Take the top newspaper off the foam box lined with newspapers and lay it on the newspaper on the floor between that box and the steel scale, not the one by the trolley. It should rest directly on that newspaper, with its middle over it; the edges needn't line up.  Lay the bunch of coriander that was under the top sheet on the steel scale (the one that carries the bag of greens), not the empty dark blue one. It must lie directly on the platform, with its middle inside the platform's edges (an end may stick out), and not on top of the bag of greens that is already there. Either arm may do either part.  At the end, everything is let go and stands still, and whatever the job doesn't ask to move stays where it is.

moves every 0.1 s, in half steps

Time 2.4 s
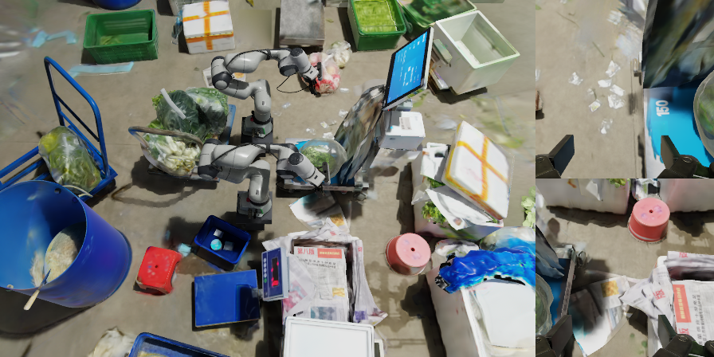C563 R583933458550586497500496400087e431891479 L584941638544590501495504400088e435889625

R502522480502500506494
R502544460504500511494
R503546457504500511494
R506558441504498513492
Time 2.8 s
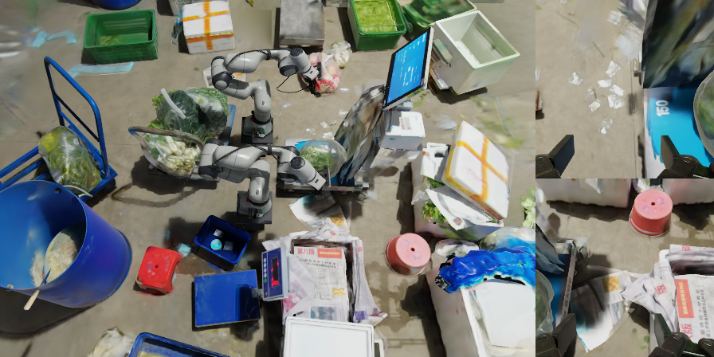C563 R582937456547588499500499400081e433889478 L584941638544590501495504400088e435889625

R510562432502498514493
R509568424503498516493
R509554436500500513500
R510554434500500513492
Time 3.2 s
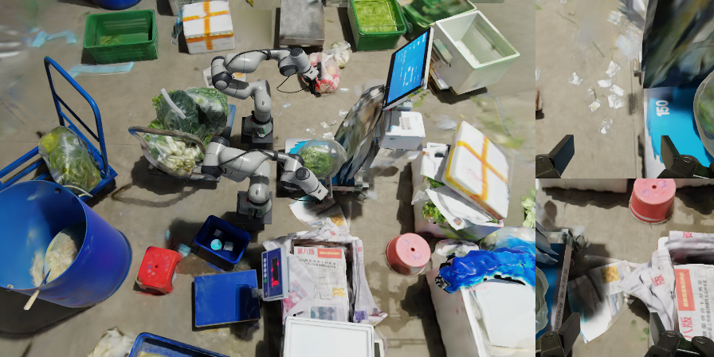C563 R583948448540591503500504400074e440882476 L584941638544590501495504400088e435889625

R511554431499498515492
R510558421501498516492
R510544432500498513500
R513548429500498515493
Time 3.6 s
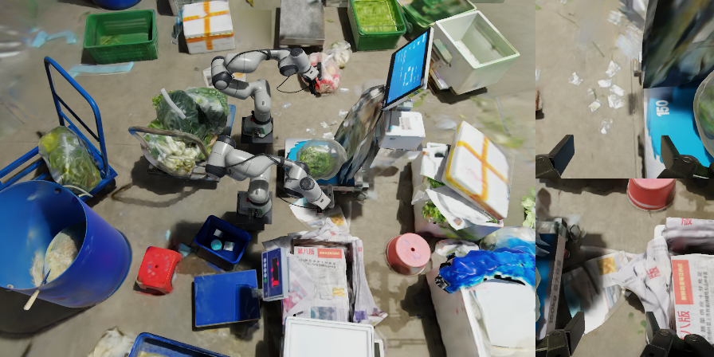C563 R583956441535593506500506400066e446876474 L584941638544590501495504400088e435889625

R512552427499498515493
R512560420499498517493
R510548434498498513500
R511552431500498515492
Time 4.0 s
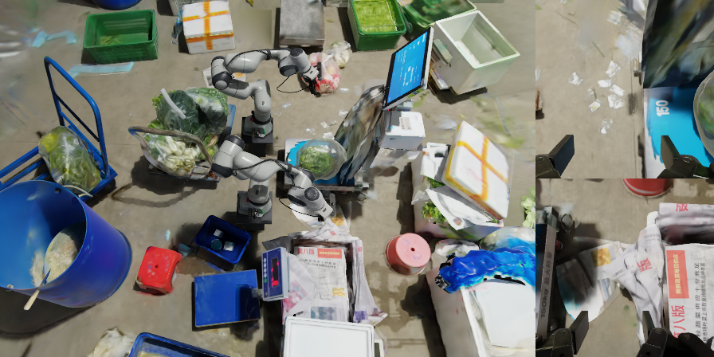C563 R583965432528596508499509400059e458870470 L584941638544590501495504400088e435889625

R513554429501498516492
R513562424502496518492
R516548440502496514500
R520552439502496514493
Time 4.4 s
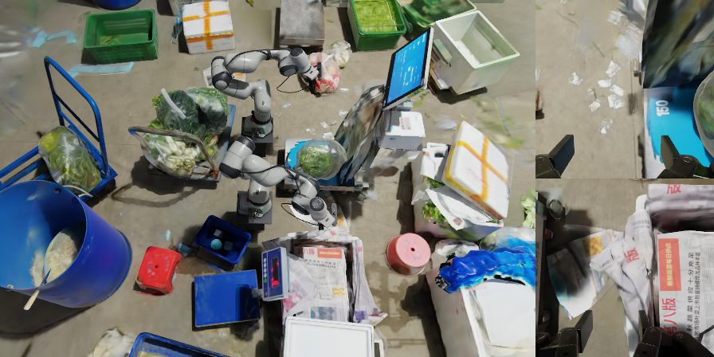C563 R582974423520597510499510401051e469865467 L584941638544590501495504400088e435889625

R522556438504496513493
R523562434507498515493
R520548445506498511500
R522554445504498511491
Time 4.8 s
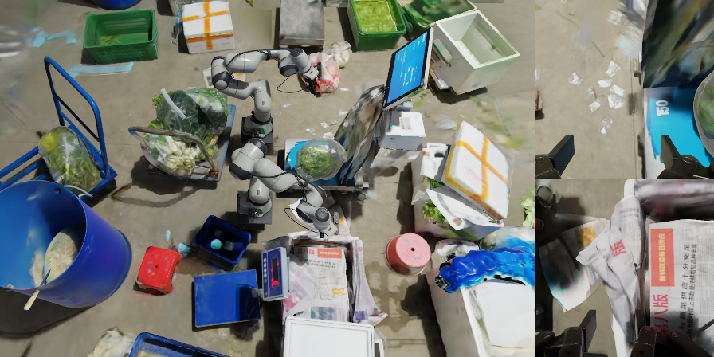C563 R583982415513598512499513401044e483863463 L584941638544590501495504400088e435889625

R522560445504498511491
R523570442506498513492
R520556452503498510500
R520564450501498510494
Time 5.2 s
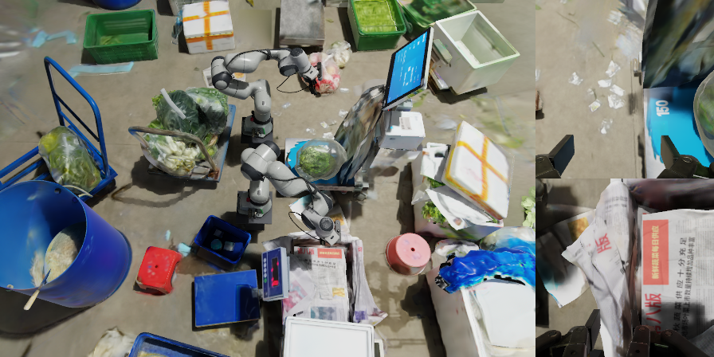C563 R583991409507599515499515401035e498863461 L584941638544590501495504400088e435889625

R521570455501498510494
R519580456503498510494
R517564461502498508500
R516572463500498506500
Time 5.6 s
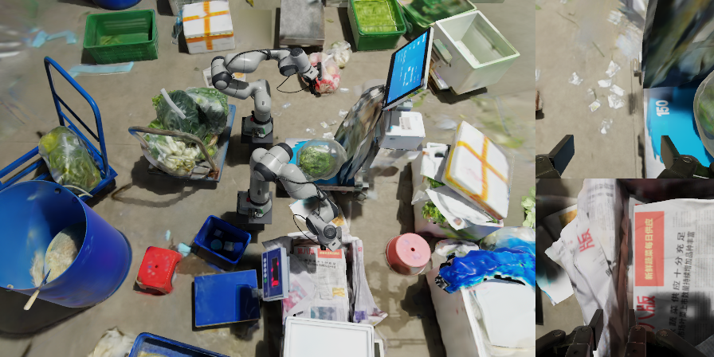C563 R584999405503599517498517401029e512865460 L584941638544590501495504400088e435889625

R515578468501500504500
R514584472501500502500
R513570475
R512566479
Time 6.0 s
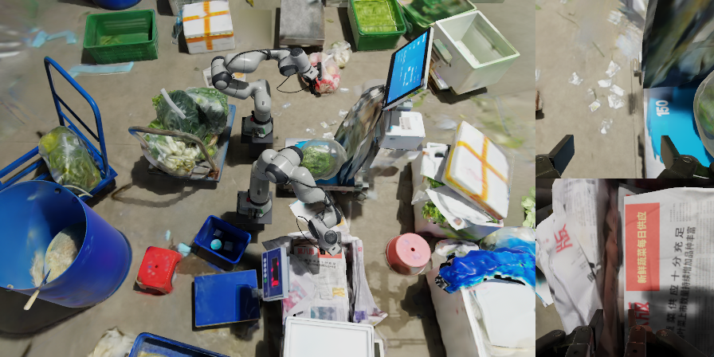C563 R584999402500599517498517402029e526869459 L584941638544590501495504400088e435889625

R514556485
R513548489
R513540489
R511532490
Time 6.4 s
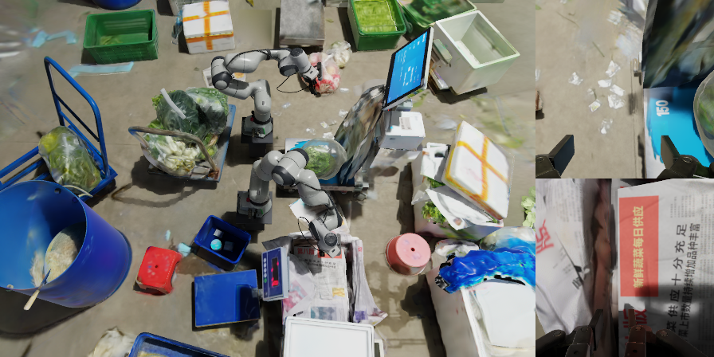C563 R584999401499599517498517401029e533873459 L584941638544590501495504400088e435889625

R514526491
R514522491501498497500
R514522491
R512522492
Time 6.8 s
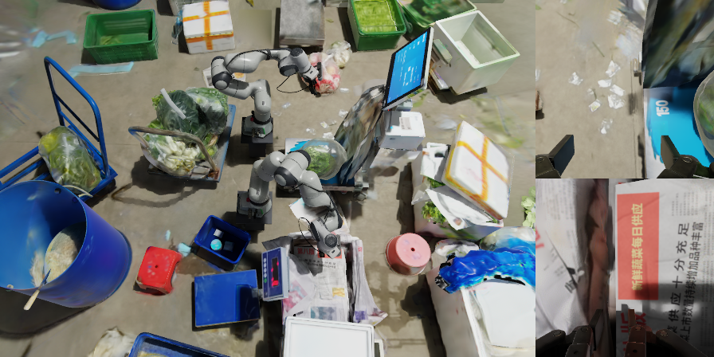C563 R584999401498599517498517401029e535875458 L584941638544590501495504400088e435889625

R512524492
R512518492
R512512492
R512506492
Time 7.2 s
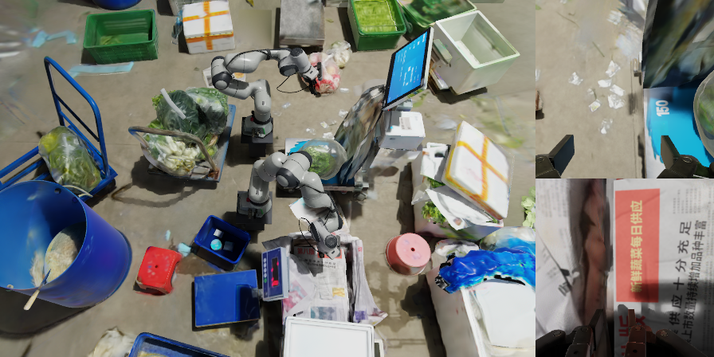C563 R584999401498598517498517401029e537876457 L584941638544590501495504400088e435889625

R513502494
R511500494
R507500496
hold
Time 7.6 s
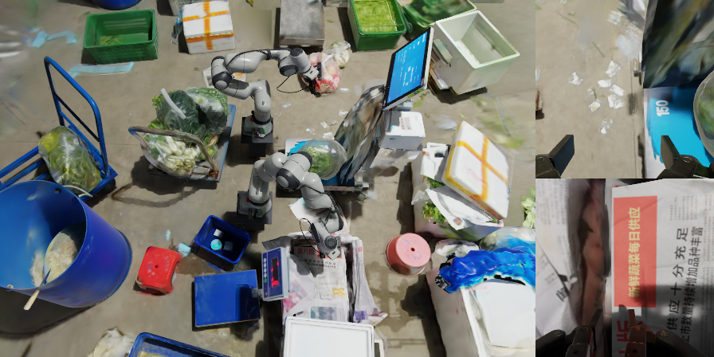C563 R586999400500598517499517402029e538876457 L584941638544590501495504400088e435889625

hold
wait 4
R499506503
R499512504
R499516504
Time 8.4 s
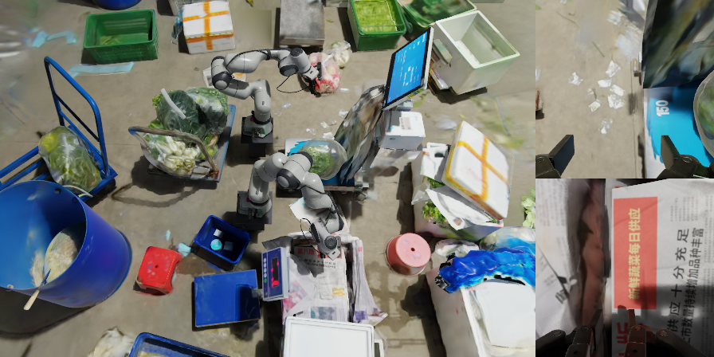C563 R586999400500598517499517402029e538877457 L584941638544590501495504400088e435889625

R500520506
R497522505
R497522505
R499520504
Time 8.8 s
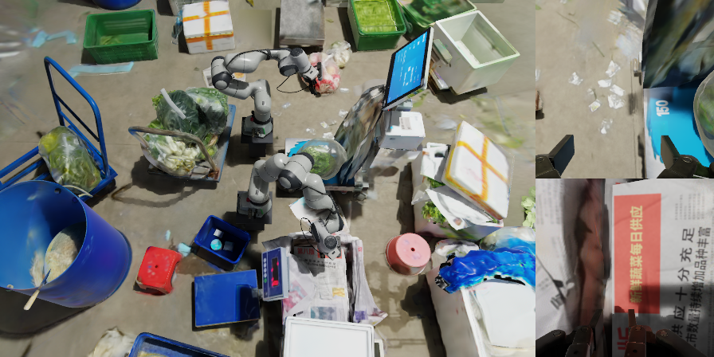C563 R586999401500598517499517402029e540878456 L584941638544590501495504400088e435889625

R499520504
R499518504
R501514502
R501514502
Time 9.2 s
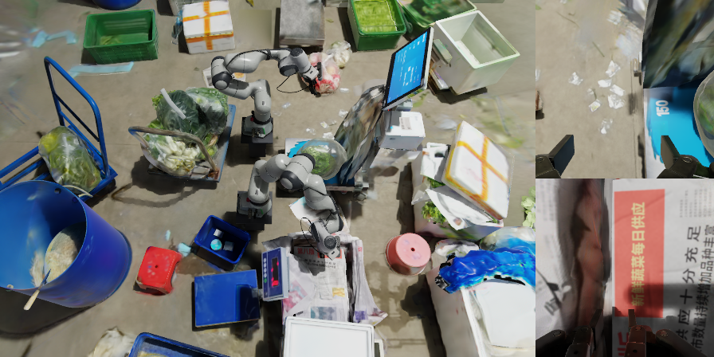C563 R586999402500598517499517402029e542880456 L584941638544590501495504400088e435889625

R501514502
R501516502
R501518502
R500520500
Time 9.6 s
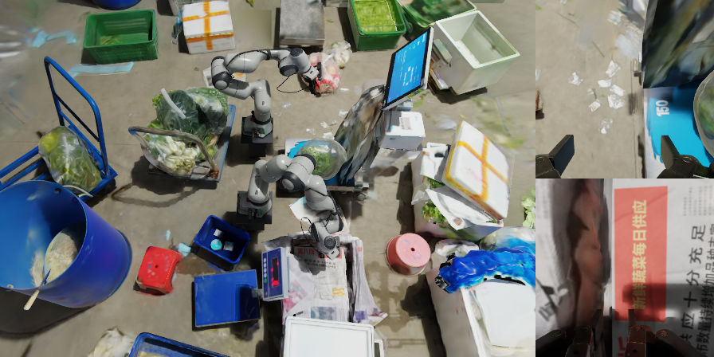C563 R586999403500598517499517402029e543881456 L584941638544590501495504400088e435889625

R500520500
R500520500
R501520502
R501520502
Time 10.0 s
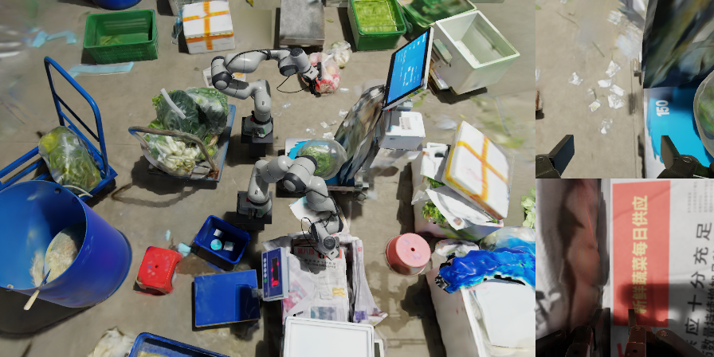C563 R586999403500598518499518402029e545882455 L584941638544590501495504400088e435889625

R501520502
R501518502
R500500500
hold
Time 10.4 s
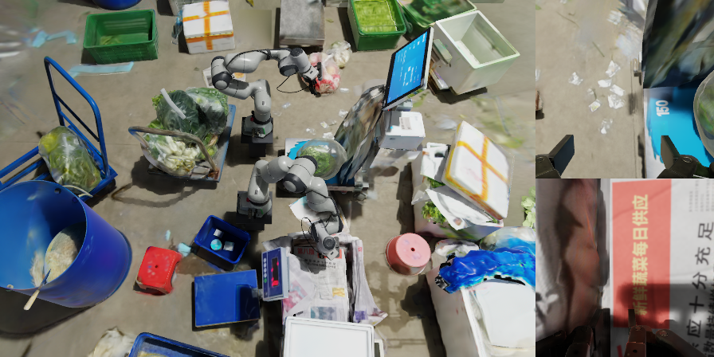C563 R586999403500598518498518402029e545883454 L584941638544590501495504400088e435889625

R500498500
R498496501
R498494501
R496492501
R496492501
R494490502
R495488504
R495488504
R495488504500500500470
R495488504500500500470
R495488504500500500471
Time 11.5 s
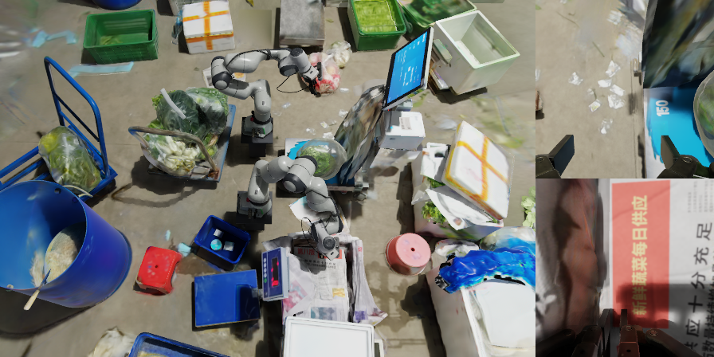C563 R586999403500599517498517401014e545883454 L584941638544590501495504400088e435889625

R492490509503500501485
R492490509503500501491
R492490509503500501491
R492490509503500501491
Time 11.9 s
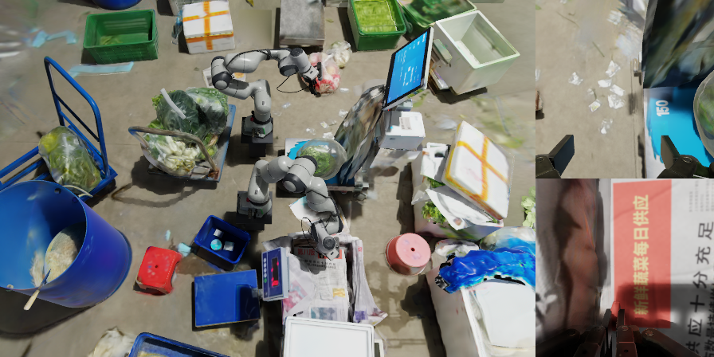C563 R586999403500598517498517402009e545883454 L584941638544590501495504400088e435889625

R494490506
R493490504
R494494502
R496496499
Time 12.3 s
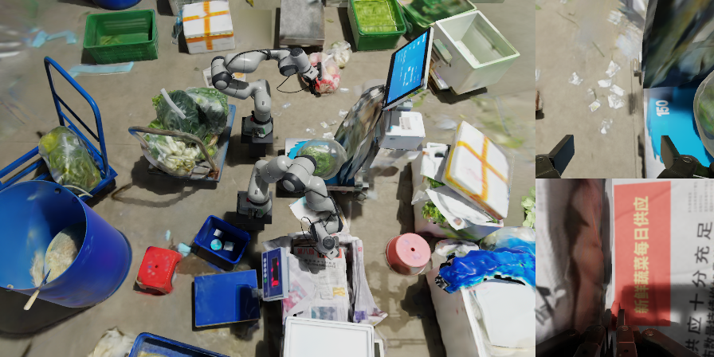C563 R586999404500598518499518402009e543881455 L584941638544590501495504400088e435889625

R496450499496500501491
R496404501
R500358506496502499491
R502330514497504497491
